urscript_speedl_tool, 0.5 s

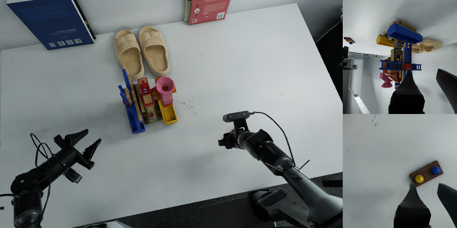R 231 857 170, -3 97 26, 99 -2 17, 41. L -250 739 145, 51 50 70, -81 -1 59, 47. Camera 930, 0 96 29, 100 0 0

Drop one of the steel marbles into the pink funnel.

speedl(in_tool([-0.003, 0.002, 0.002, 0.00, -0.01, 0.00]), a=5) # right
rq_move(147) # right
speedl(in_tool([0.000, 0.000, 0.000, 0.00, 0.00, 0.00]), a=5) # left
rq_move(134) # left
